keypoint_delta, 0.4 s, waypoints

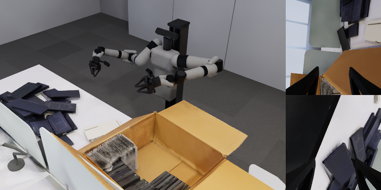R -371 1140 1947, -12 67 -74, -11 -74 -66, 58. L -28 924 1418, -94 30 -13, 26 92 29, 44. Base. Camera 1263, 0 56 83, 100 0 0

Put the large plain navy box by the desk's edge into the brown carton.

R500500500500503503499497497 L500500500501504501499496499 B519494498
